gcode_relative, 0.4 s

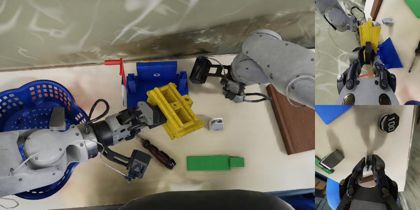R 488 -175 39, 3 8 -100, 94 -34 0, 17. L 367 40 199, 42 -84 -34, -34 20 -92, 15. Camera 189 27 908, 28 0 -96, 0 -100 0

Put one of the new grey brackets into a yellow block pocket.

T1 G91 G1 X0.0 Y0.0 Z0.0 A0.0 B0.0 C0.0 S0.0
T2 G91 G1 X0.3 Y0.1 Z0.0 A0.0 B0.0 C0.0 S0.0
